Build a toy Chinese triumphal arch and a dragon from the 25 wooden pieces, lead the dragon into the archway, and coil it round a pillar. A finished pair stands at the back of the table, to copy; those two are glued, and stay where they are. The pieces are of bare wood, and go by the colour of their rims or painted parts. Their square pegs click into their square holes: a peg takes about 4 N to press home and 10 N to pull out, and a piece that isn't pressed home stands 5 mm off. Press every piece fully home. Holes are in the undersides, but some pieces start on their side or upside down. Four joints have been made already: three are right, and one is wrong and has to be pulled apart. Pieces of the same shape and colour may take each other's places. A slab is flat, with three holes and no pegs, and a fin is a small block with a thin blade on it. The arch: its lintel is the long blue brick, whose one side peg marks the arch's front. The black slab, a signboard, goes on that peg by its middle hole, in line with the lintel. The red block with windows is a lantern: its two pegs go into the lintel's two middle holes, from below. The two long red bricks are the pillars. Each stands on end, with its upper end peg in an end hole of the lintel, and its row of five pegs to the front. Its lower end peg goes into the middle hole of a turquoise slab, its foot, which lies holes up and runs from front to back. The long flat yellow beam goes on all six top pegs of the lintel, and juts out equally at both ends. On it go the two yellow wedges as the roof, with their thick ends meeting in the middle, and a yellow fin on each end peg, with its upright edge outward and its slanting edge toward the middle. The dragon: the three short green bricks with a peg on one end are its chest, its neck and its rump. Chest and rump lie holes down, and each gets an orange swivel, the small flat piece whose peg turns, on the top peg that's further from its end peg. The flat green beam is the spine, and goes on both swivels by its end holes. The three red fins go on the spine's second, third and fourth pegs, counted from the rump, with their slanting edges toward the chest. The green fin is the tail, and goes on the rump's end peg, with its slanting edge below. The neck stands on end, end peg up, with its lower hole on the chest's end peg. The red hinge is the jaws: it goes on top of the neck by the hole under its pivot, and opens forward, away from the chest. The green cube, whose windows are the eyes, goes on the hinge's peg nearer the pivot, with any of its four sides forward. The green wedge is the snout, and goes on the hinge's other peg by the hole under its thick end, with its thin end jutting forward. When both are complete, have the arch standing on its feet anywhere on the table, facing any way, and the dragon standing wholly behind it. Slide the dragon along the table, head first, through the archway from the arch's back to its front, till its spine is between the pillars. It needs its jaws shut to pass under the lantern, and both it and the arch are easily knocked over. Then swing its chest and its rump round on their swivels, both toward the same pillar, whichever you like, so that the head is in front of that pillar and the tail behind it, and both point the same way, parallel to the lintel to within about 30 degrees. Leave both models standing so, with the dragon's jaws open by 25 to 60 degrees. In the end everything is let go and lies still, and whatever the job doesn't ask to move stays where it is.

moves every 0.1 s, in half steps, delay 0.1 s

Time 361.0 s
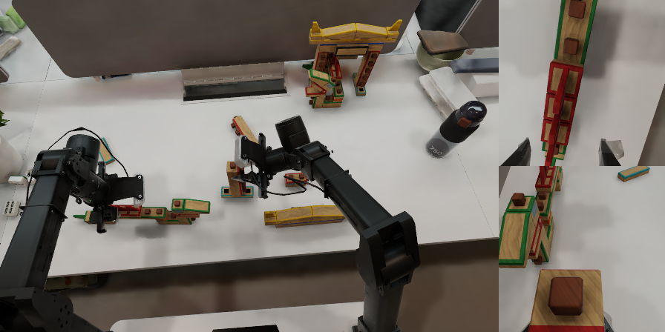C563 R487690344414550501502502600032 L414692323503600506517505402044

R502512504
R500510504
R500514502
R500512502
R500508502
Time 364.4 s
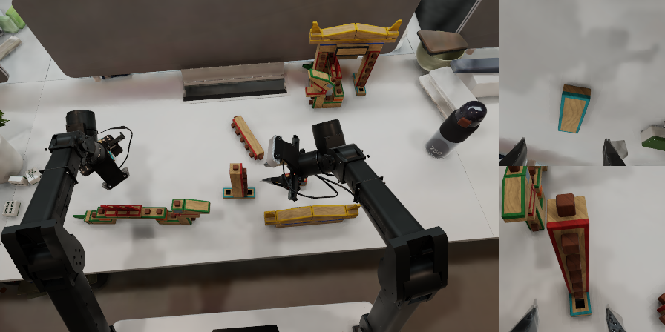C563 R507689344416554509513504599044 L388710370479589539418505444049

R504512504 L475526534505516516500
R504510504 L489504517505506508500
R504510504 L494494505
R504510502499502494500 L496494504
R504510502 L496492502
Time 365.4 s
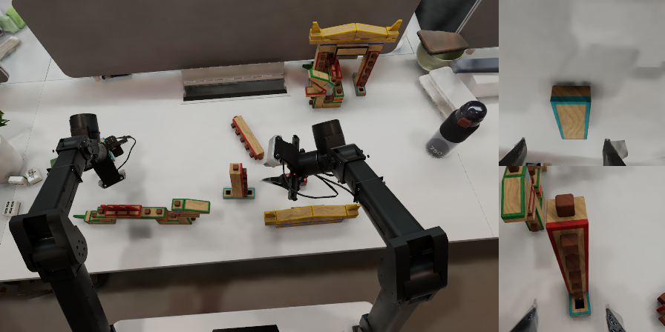C563 R507689344416554509513503599044 L385715374477588542413501450049

R504512502499502494500 L496492502
R504508502 L496492502
R504508502 L498492502
R504510502 L498492502
R502510502 L498490502
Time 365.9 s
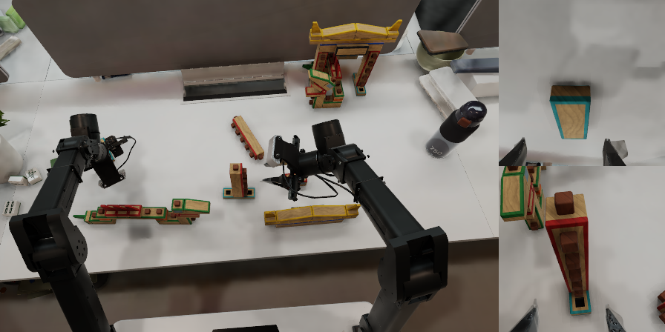C563 R507689344417555509514504599044 L385715374476587542413501450049

R504510502 L489512511
R502506502 L482534521
R502506502 L478550526
R502506502 L482554525
R502506502 L490528519
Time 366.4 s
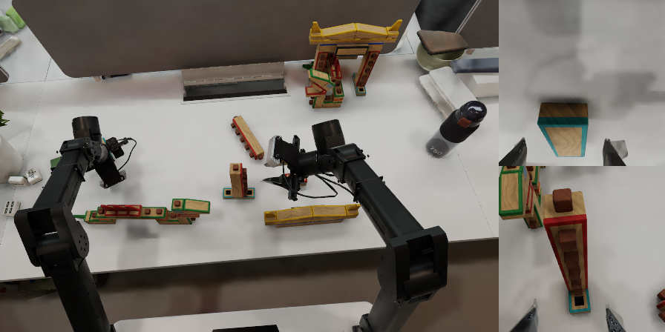C563 R508690344417555509514504599044 L383722376476587542414500450049

R502506502 L495506512
R502506502 L497494508
R502506500 L498494506
R502506502 L498496504
R502504500 L498498504
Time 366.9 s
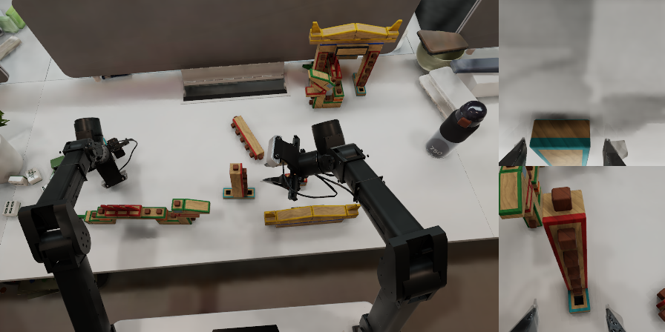C563 R508690344417555510514504599044 L382724378476587543414500450049

L498498504
L498498504
L498498504
L498498504
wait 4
R500502500500500500506 L500500500500498500470
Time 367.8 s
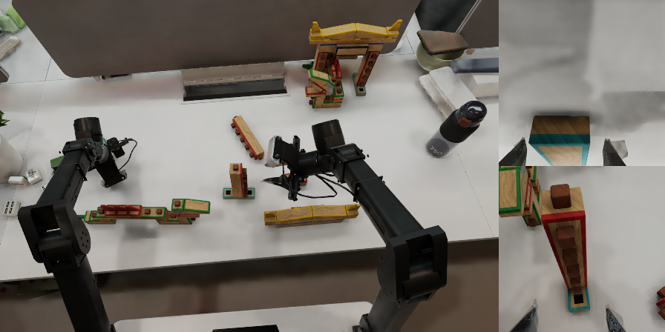C563 R508690344418556510514504599044 L382724378475587543414501450049

R500500500500500500506 L500500500500498500470
L500500500500500500482
L500500500500500500489
L500500500500500500489
L500500500500498500489
R504496494506502504500 L508474501500500498490
R507492489513504507500 L516446499502500496490
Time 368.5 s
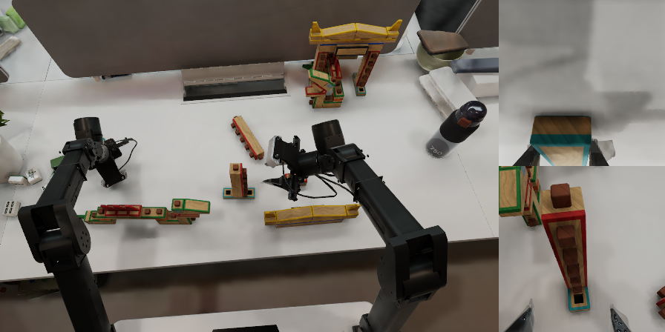C563 R508691343418556510514504599050 L382723379476587543414501450031

R516478481529504514500 L552414504507502487490
R522466478541506519500 L584390509512502477490
R524458472548506524500 L611386511513504467490
R525456468552504524500 L622398506511504463490
R525454466556504525500 L629416497508502458490
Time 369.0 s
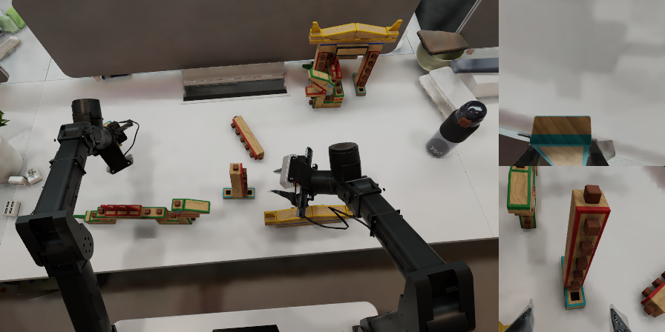C563 R513688336414543526520481596050 L397703382489586550413517453031

R527454464556502523500 L633424493508502456490
R529452464556502521500 L642434486506504452490
R529454462557502517500 L644440482504506450490
R525458462557500515500 L645446474500506448490
R525460464555500513500 L645452466496508448490
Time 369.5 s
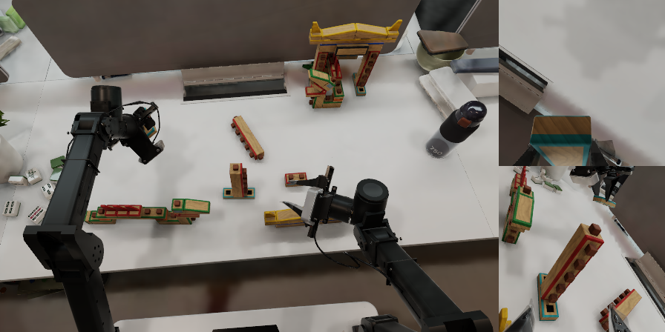C563 R520681327410515541527447580050 L429688381520581555423548458031

R508478481541500510500 L646454456494508449490
R490494495528500506500 L645452452492510449490
R490500501514500503500 L639448443488512449490
R496496502506502502500 L636448435486514449490
R500496502 L629448425482514450490
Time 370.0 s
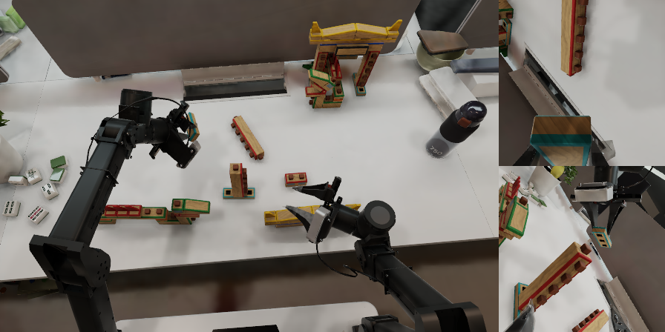C563 R521679323409501542530431566050 L462679370553571546442571459031

L627448418478516452490
R502498504 L622452408474520454490
R502498504 L617460397472522455490
R502498504 L610476389467524457490
R500496502 L602488384465526459490
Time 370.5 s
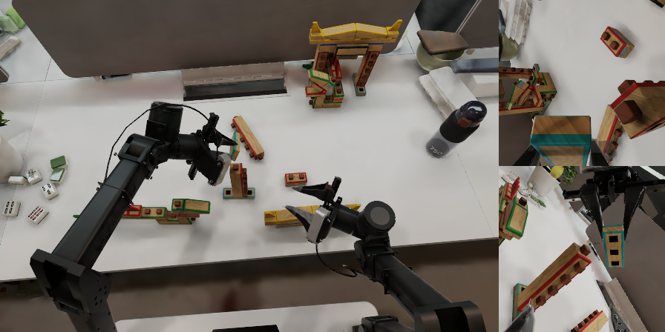C563 R521679323409501542530431566050 L490671349580554525462578451031

R502496502 L588516385465526465490
R502496502 L576538388464526469490
R502496502 L553540414474522476490
R502496502 L535534437482516480490
R502498502 L519508467493508487490
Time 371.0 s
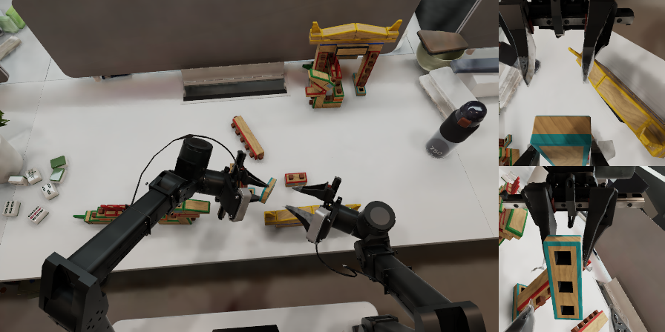C563 R521679323409501542530431566050 L508681325593537496469571437031

R500498502 L509492485497504494490
L505486492
L503490492
L503490492
L503488492
L502488494
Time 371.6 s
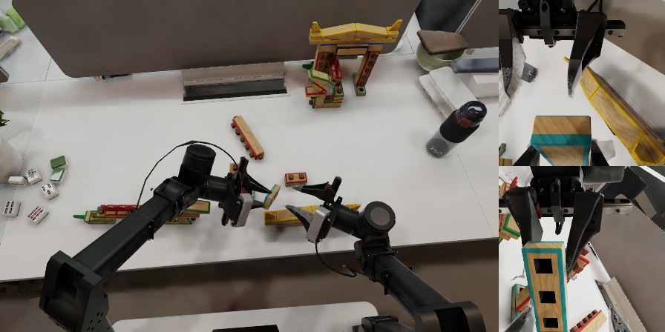C563 R521678324410500543531431565050 L509681324593536495470571436031

L503490492
L501490492
L501492492
L501492492
L501492492
L501492492
R491514509 L501492492
R480526518502500502500 L501492492
R470532524 L501492492
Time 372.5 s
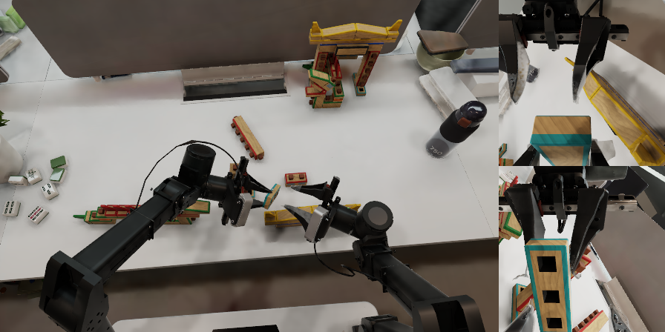C563 R520681325410500543531431566050 L509681324593535495470571437031

R466528523 L501494494
R468524519 L500496496
R470520518
R483508511
R496498506
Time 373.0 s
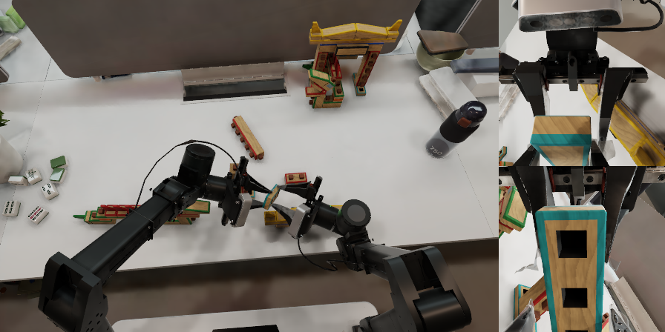C563 R512689329410500543531432566050 L509680323594535494470571436031

R500494502
hold
hold
R500498502502500500470
R500498502502500500470
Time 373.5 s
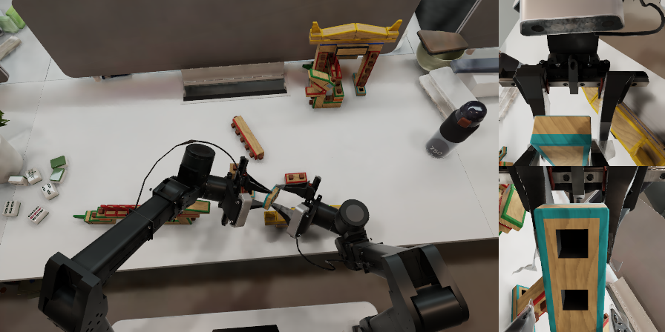C563 R512688329410499543532431565044 L509680323594535494470571436031

R500498500502500500483
R500498500502500500490
R500500500502498500490
R500500500502498500490
hold
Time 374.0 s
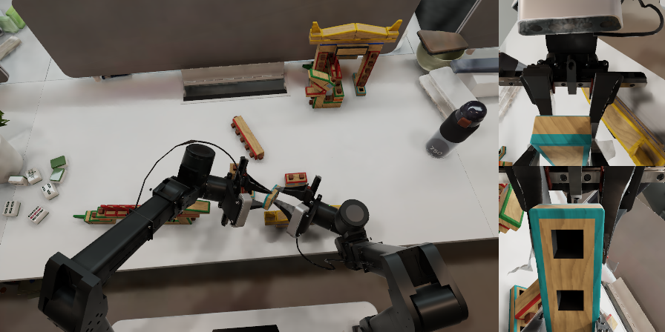C563 R512688329410499543532431565031 L509680323594535494470571436031

hold
hold
hold
L502498498502502498514
L502498498500502498514
L500500500500500500510
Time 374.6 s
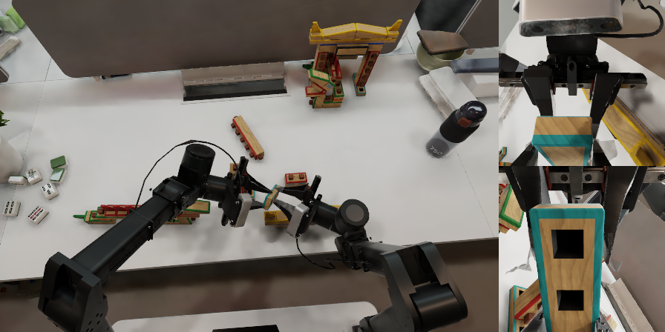C563 R512688329410499543532431565031 L509680323594534494470571437038

L500504502
L498504504
L498504504
L500504502
R498494498496502500490 L473498506500496504500
R496490496492502497490 L445492509498494504500
R493486491482504495490 L403492506483472511500
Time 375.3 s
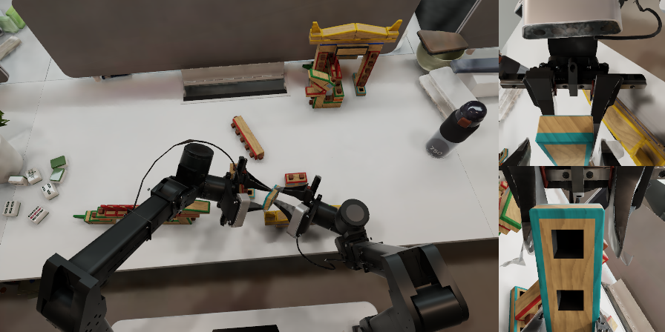C563 R512687329410499543531431565031 L507678323594534494470571436044

R489488489472504494490 L375498502471452516500
R487494485465506489490 L361500502460434519500
R485502483459506487490 L357504504454426518500
R484514481453506482490 L357510502450422516500
R484522479452508478490 L355512502451418514500
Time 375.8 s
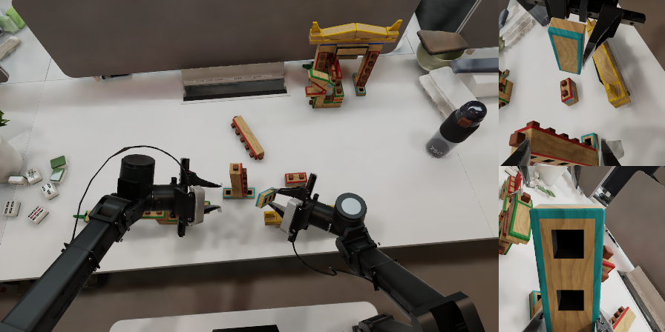C563 R508683325412517544529445579031 L474673322585545527502549413044

R482532472448508472490 L353512502451416510500
R482538470449508468490 L352512500453416506500
R483548466447508459490 L366514497458424502500
R481552462448508453490 L378516496462430501500
R481560458449506443490 L426514498476458502500
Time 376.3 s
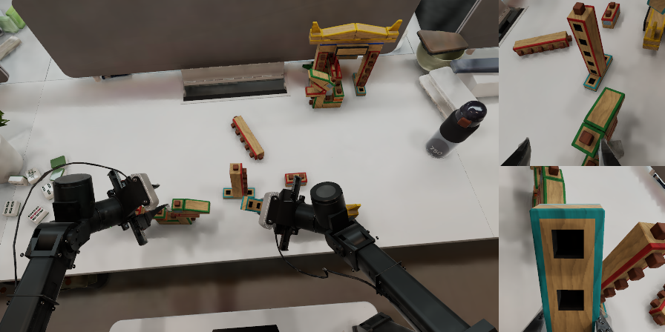C563 R502689319424554535522471593031 L442673322558560555554522419044

R482564454451504438490 L468510499488480503500
R482574450454500426490 L492510501496494504500
R484582447457498416490 L492508501498496504500
R489602445465494413490 L492508503
R492616447473490413490 L492510503498496504500
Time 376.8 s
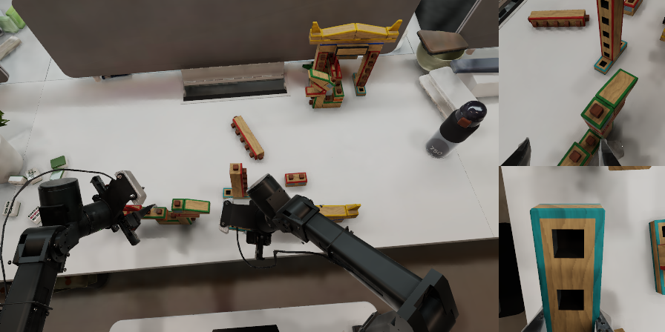C563 R495704311462592511510492599031 L439673321554562556560518422044

R501602462483490436490 L492510503498496504500
R508580477491494461490 L492510503498496504500
R509536491498500482490 L492510503
R508510497501502492490 L492510503
R504496496 L494506503
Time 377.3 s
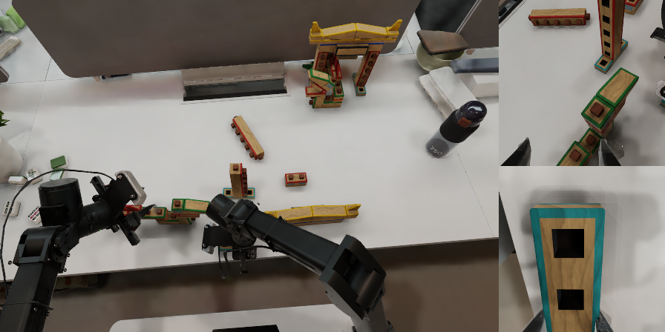C563 R494723305498600501503499600031 L439673321554563556560518422044

R504496496 L494506503
R504496496 L494506503
R504496496 L494506503
R504496494 L494506503
R506496495 L494506503
R506498497 L494506503
R506498497 L496506502
R506498497 L498504502
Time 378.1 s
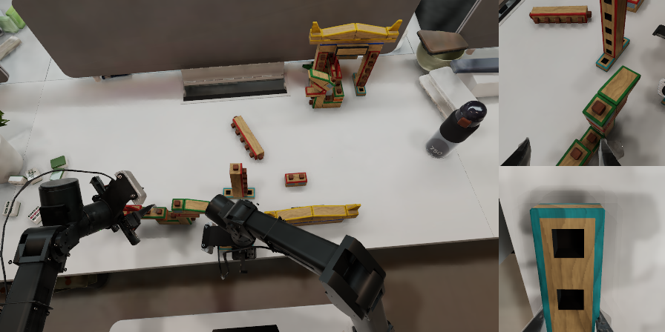C563 R494723305498600501503499600031 L439674322553563557561519423044

R506498497 L498502500
R506496497
R504498496
R502498498
hold
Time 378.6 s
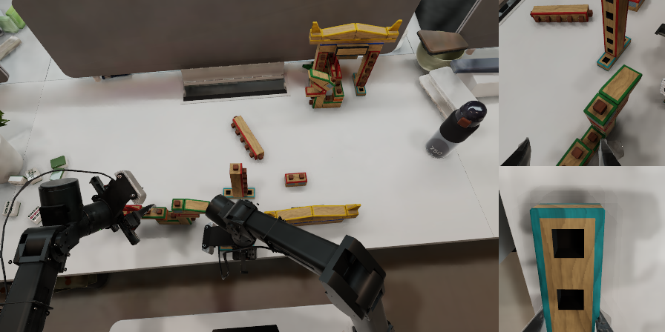C563 R494723305499600500503500600031 L438674322552563557561519423044

hold
R502502498
R504506496498498498490
R504508496
R502508498
R502506498
R500506500
R500506500
R500504500
R500504500
R500504500
R500504498
R500504498
hold
R500504500
R500504500
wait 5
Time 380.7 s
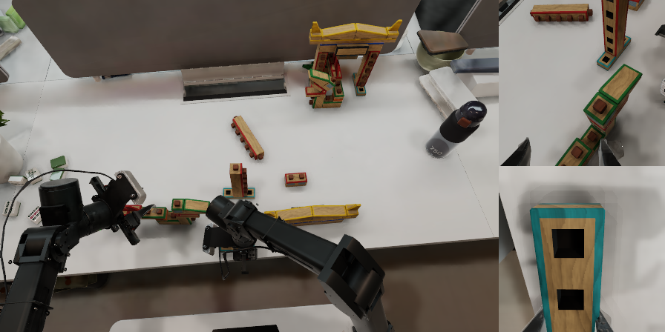C563 R494724304499600500503500600031 L438674322552564557561519423044

hold
R500504500
R500506498
R500508498
R502508498
R500508498
R500506498
hold
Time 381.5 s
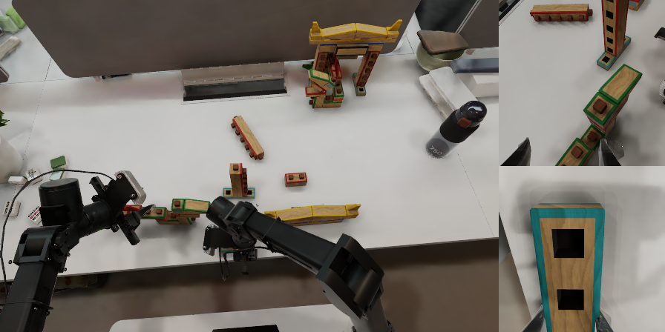C563 R494725304499600500503500600031 L438674322552564557561519423044

hold
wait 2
R502502498500500500531
R500502500500500500531
R500498500500500500521
hold
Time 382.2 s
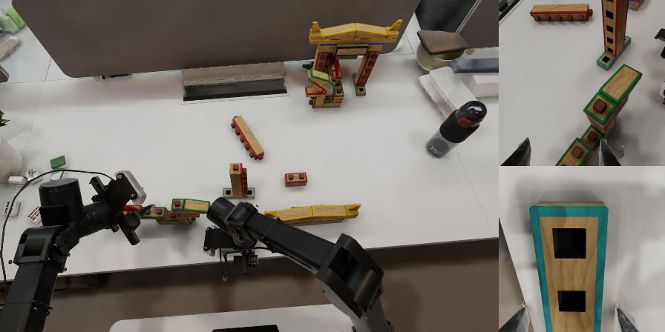C563 R495726304499600500503500600059 L438674322552564557561519423044

hold
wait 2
R500466500
R500434500
R502386498
R506358495
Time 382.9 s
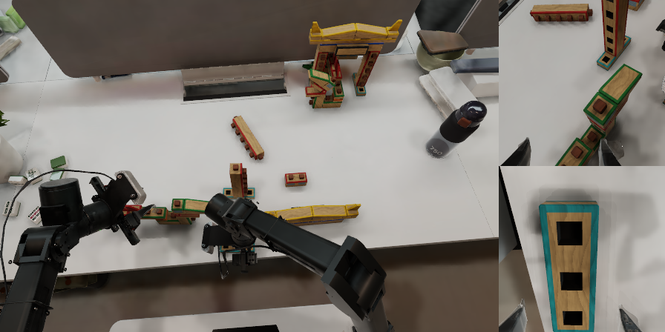C563 R494718305499600500503500600061 L438674322552564557561519423044

R513350511502508502500
R516354527501516506500
R517370558505528512500
R518386578509536515500
R517420604512546521500
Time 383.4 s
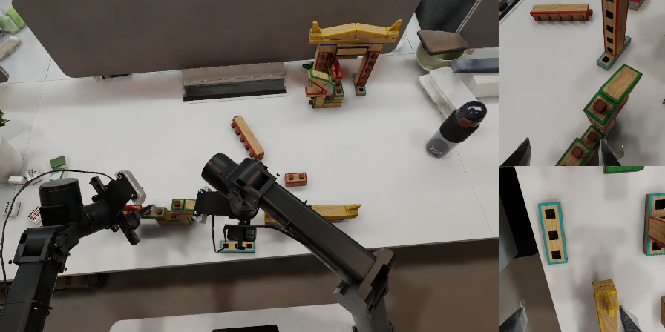C563 R494680317489599509517493598061 L438674322552564557561519423044

R516440622514552527500
R512466642517556534500
R508482647519558538500
R501488655523558542500
R499490658524558544500
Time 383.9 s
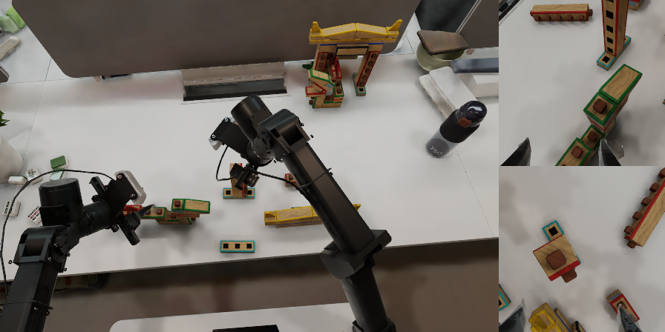C563 R498672347475592530556489582061 L438674322552564557561519423044

R498514648525552542500
R498536638525546540500
R496562620525538536500
R495572608525534532500
R491594582522524524500
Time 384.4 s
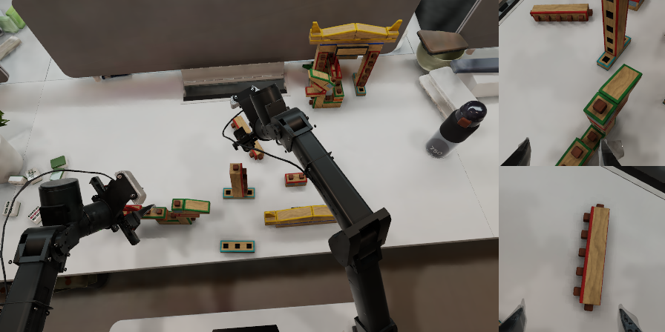C563 R499689379468578554585499552061 L438674322552564557561519423044

R489610563517514517500
R486606543511506511500
R489588531509504507500
R492536521510502505500
R495502516508502505500
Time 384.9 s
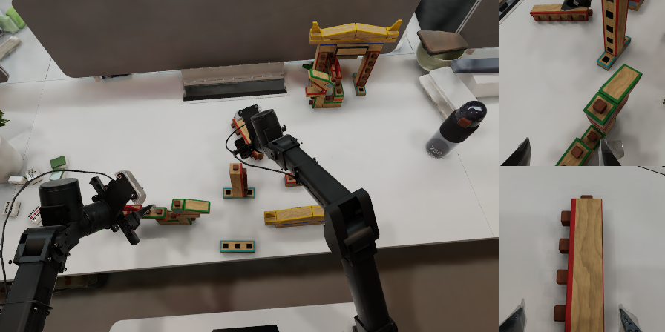C563 R497713385467573559588501547061 L438674322552564557561519423044

R497484512506502502500
R499486510
R499490508
R501494506
R501494506
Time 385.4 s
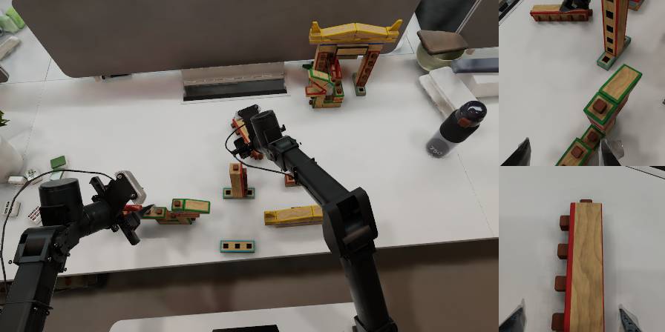C563 R497713387467572561588501547061 L438674322552564557561519423044

R501494506
R501494506
R501494506
R499494506
R500496504
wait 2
R495512510
R490526519
R488538525
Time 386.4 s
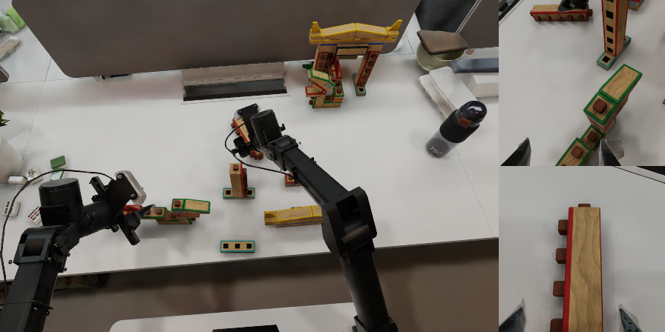C563 R496714388467571562588501547061 L438674322552564557561519423044

R488542525
R488534523
R490528523
R493512515
R498500506
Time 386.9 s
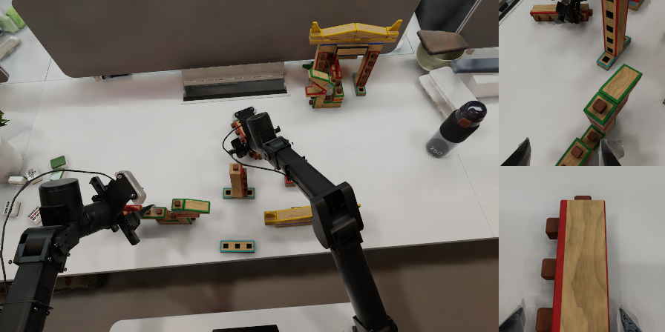C563 R494724393467572561588501547061 L438674322552564557561519423044

R500494504
R498494504
R498494502
R500496502
hold
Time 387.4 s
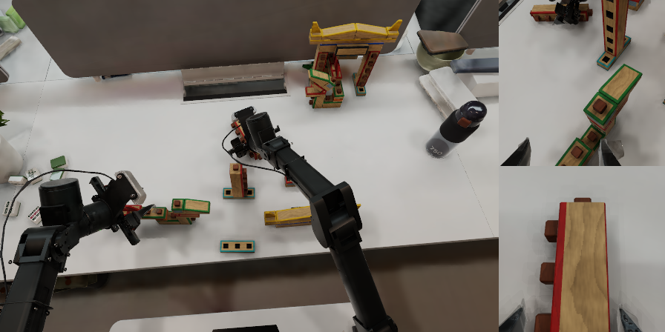C563 R494724393467572561588501547061 L438674322552564557561519423044

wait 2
R498498500502500502471
R498498500502500502471
R500496500500500500483
R500496500500500500489
R500496500500500500489
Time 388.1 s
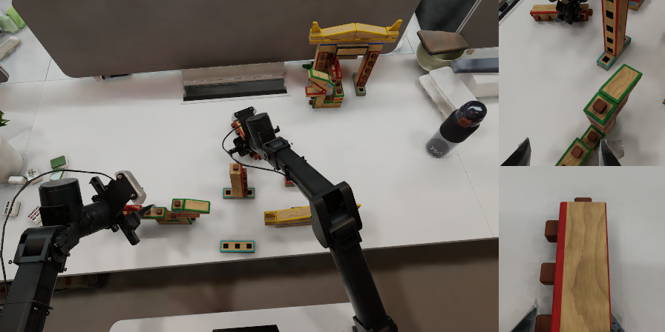C563 R494724393466571562588501547043 L438674322552564557561519423044

R500496500500500500489
R500464500 L479504488494486499500
R500434502 L456508474488470497500
R498388496500498498490 L431510458482452495500
R495354490502496496490 L418514451479440492500
R481348462508484481490 L447510467484460495500
R467364435509470467490 L481506486490482497500
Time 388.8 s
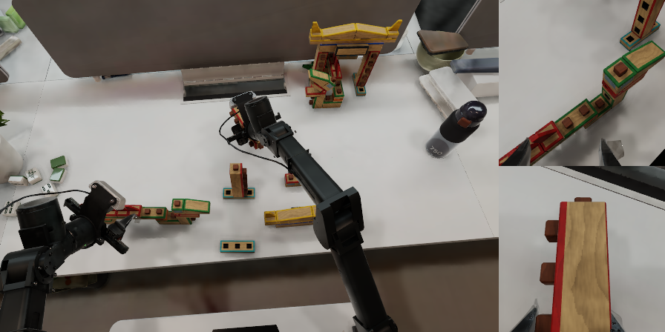C563 R493701393468572562588497548043 L424676314534569564583510445044

R454392404508456451490 L498502498
R455408390509448441490
R466442379512440429490
R473466367511434419490
R479474366515428417490
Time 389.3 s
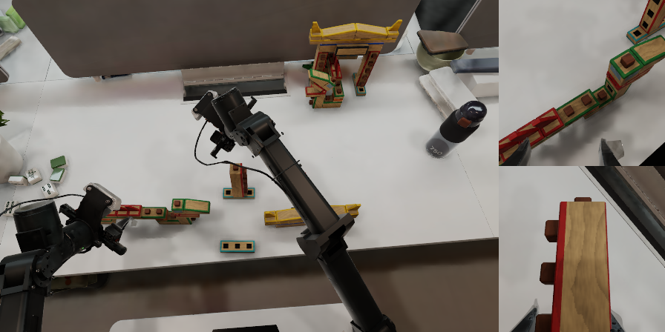C563 R481681368477579557549459577043 L424676313534570563584508446044

R485466366519426421490
R497464373522424424490
R504470384524422426490
R513476391524422424490
R519476393522422424490
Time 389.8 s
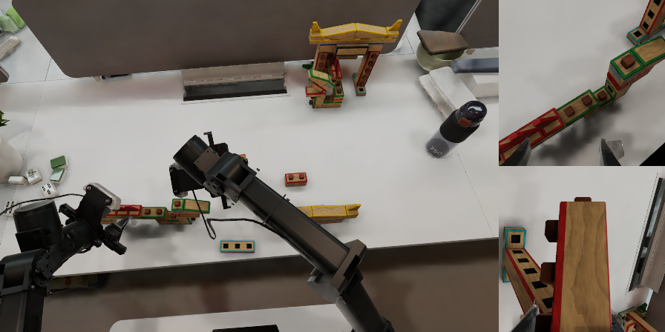C563 R480675337491582557466444575043 L424676313534570563584508446044

R527486398522422424490
R535500399521424421490
R538528411522426424490
R537550421522428428490
R533578439521438438490
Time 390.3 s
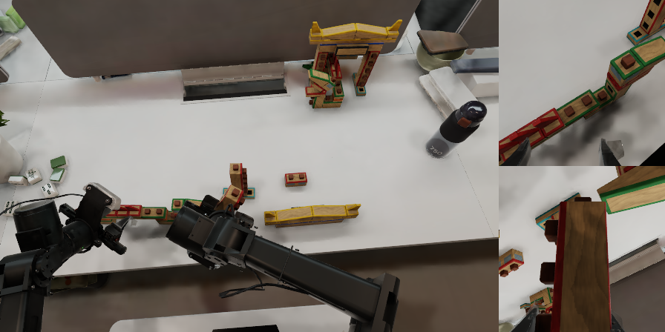C563 R486678314499577564410471533043 L424676313534570563584508446044

R528594452521448446490
R516582475515468467490
R504562494509486485490
R499524506508496497490
R503504506506500497490
